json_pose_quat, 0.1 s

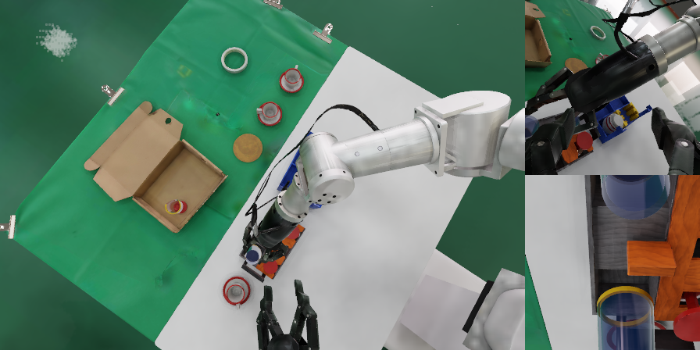R 360 186 131, 0 64 -77, -100 1 0, 41. L 285 181 312, 54 -74 -40, -48 -67 57, 71. Camera 402 84 886, 8 -13 -99, -83 -55 0
{"right": {"position": [0.360, 0.186, 0.131], "rotation": [0.242, -0.662, 0.667, 0.242], "gripper": 0.041}, "left": {"position": [0.285, 0.181, 0.312], "rotation": [0.394, 0.831, -0.107, 0.378], "gripper": 0.071}}

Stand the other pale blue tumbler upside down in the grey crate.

{"right": {"position": [0.359, 0.186, 0.123], "rotation": [0.238, -0.663, 0.668, 0.239], "gripper": 0.027}, "left": {"position": [0.284, 0.181, 0.312], "gripper": 0.073}}
